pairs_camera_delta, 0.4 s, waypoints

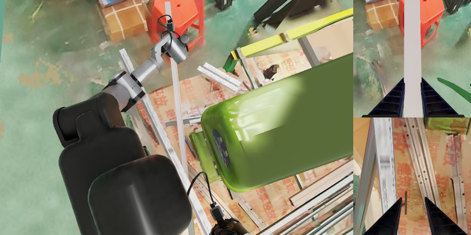R 187 441 982, -6 7 100, 89 -44 9, 44. L -23 -366 1219, -5 -33 94, 99 -10 1, 28. Camera 1157, 0 -19 -98

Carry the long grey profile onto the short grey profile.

R: position x=+0 y=+0 z=+0 grip=-1 | L: position x=-71 y=-35 z=+3 rotation rx=-0.1 ry=-1.5 rz=-8.5 grip=-28
